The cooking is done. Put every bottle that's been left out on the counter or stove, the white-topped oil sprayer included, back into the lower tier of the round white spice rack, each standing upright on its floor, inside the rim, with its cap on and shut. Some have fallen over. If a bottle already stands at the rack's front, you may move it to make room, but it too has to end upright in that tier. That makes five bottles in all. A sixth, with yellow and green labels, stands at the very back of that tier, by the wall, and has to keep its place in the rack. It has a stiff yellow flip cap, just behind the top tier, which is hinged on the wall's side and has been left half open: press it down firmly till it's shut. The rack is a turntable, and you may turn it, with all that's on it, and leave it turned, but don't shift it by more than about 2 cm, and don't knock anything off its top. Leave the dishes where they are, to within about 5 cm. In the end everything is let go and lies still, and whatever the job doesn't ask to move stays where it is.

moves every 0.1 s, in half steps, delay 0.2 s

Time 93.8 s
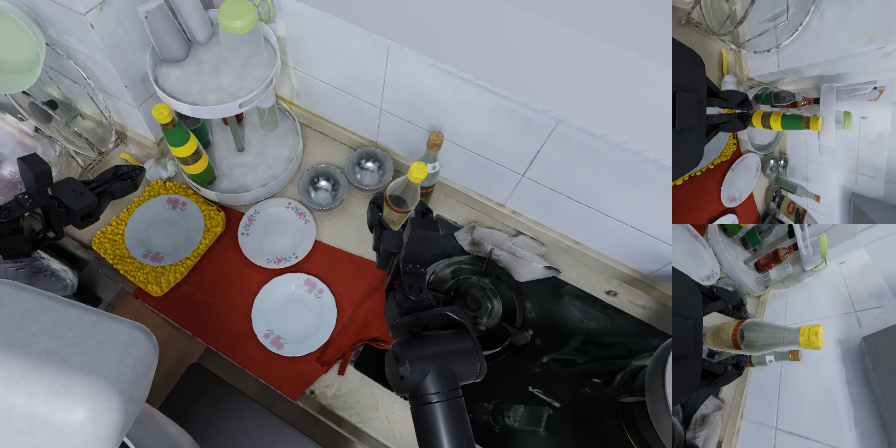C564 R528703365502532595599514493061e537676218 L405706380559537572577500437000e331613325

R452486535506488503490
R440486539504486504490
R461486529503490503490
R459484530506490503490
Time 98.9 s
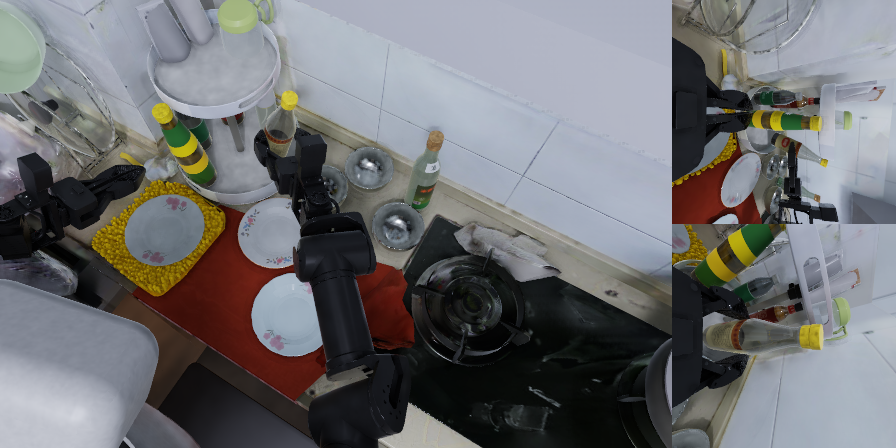C564 R470708406466522591593522529061e506677263 L405706380559537572577500437000e331613325

R489534503490500482490
R482520507485500472490
R482498507491498480490e512468522
R483496506494498483490e509468523
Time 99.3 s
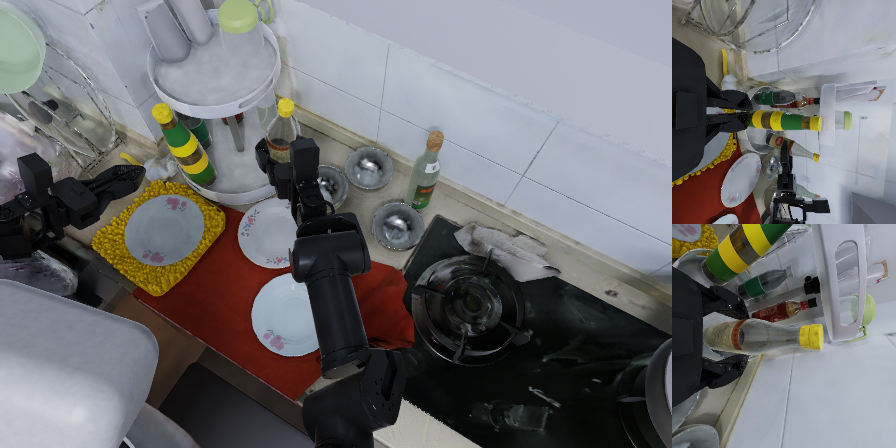C564 R469716407471533590596512527061e504675265 L405706380559537572577500437000e331613325

R492510503491498477490
R489510503491498480490
R487502504496498487490
R499508501497500494490
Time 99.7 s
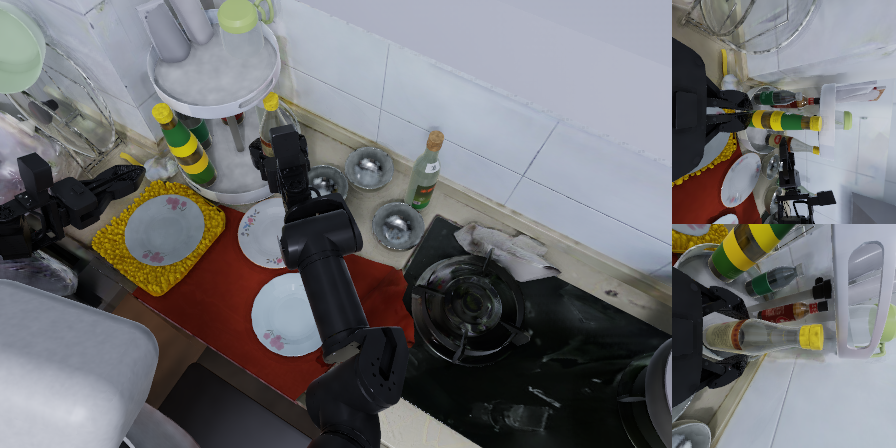C564 R466716408474541587596502528061e505670269 L405706380559537572577500437000e331613325

R504514499
R504516499
R503514500
R503510500
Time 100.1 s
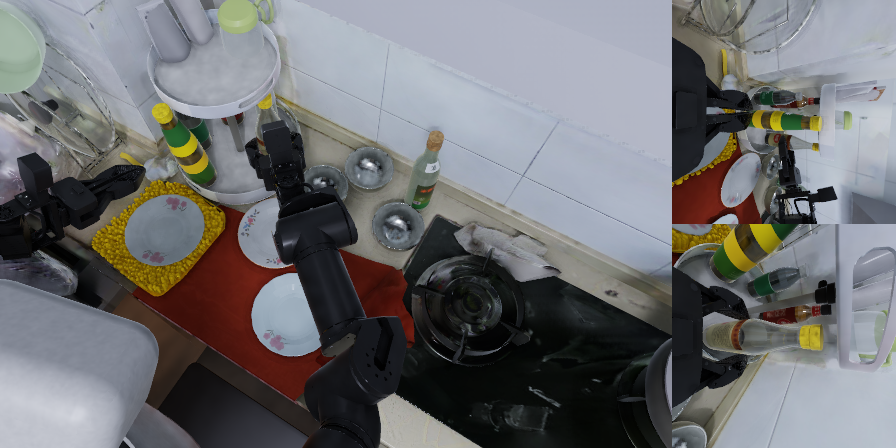C564 R465718408474542587596501528061e504668271 L405706380559537572577500437000e331613325

R504508499
R504508499
R506508497
R506508497
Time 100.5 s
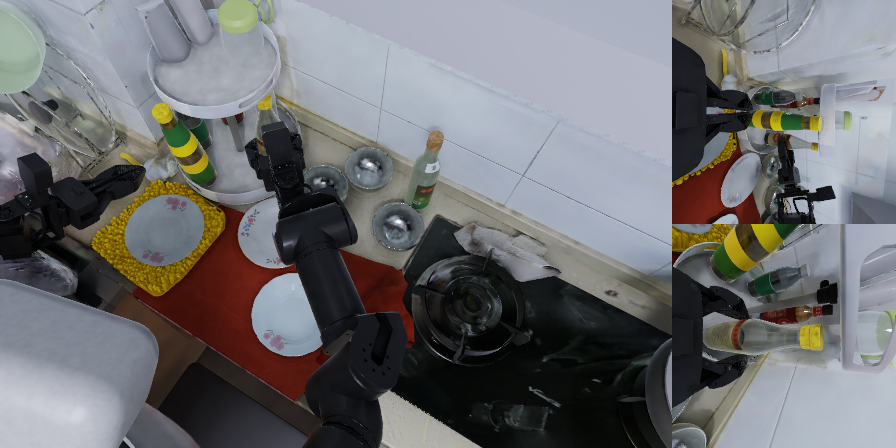C564 R465718409474542587596501528061e505667272 L405706380559537572577500437000e331613325

R506508497
R504508499
R504508499
R506508497
R504508496
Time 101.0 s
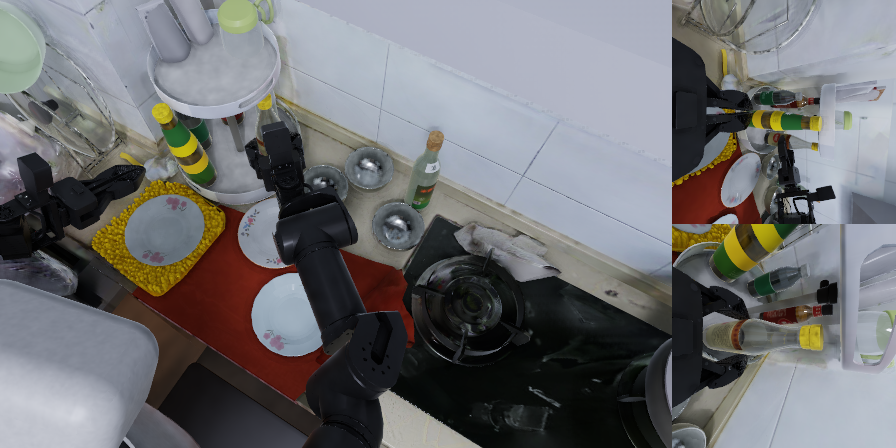C564 R465718409474542587596501528061e505667272 L405706380559537572577500437000e331613325

R504508496
R503508497
R503506497
R503508497
R501504496499500499519
R503502494499500499519
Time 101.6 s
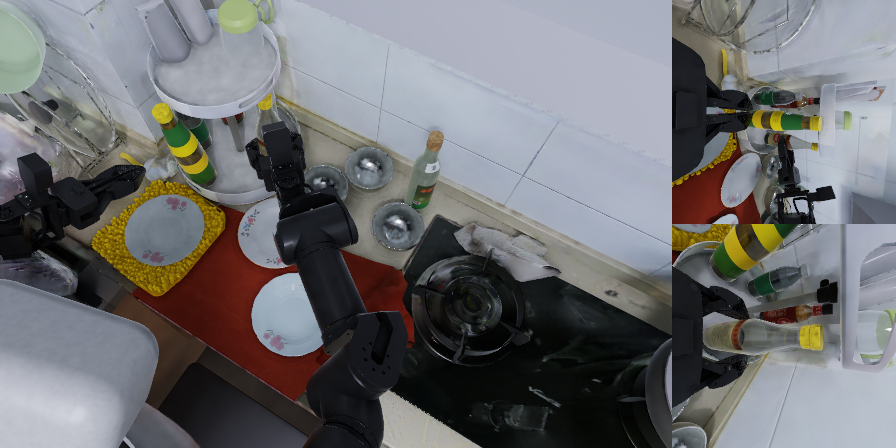C564 R465718409474542587596501528061e505667272 L405706380559537572578500437000e331613325

R503502494499500499517
R508512491497502497508
R515506467
R519496443
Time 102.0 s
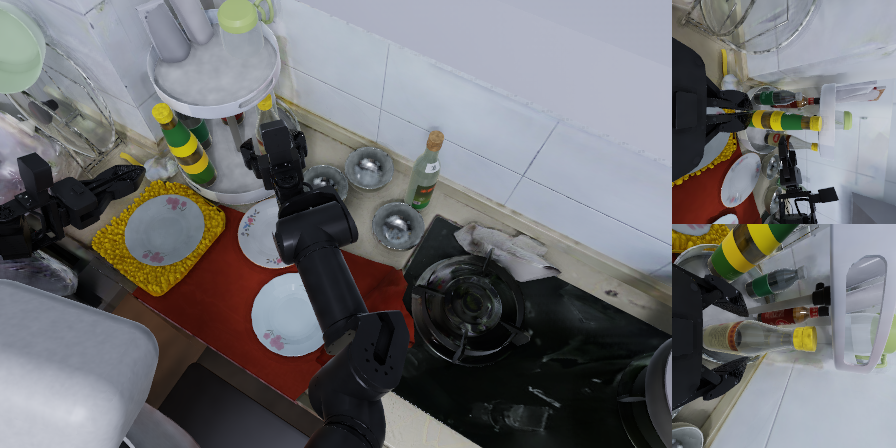C564 R465716409474541588596500528079e508667270 L405706380559537572578500437000e331613325

R522494435
R516494440
R512500456e542498471
R515480453e546490470
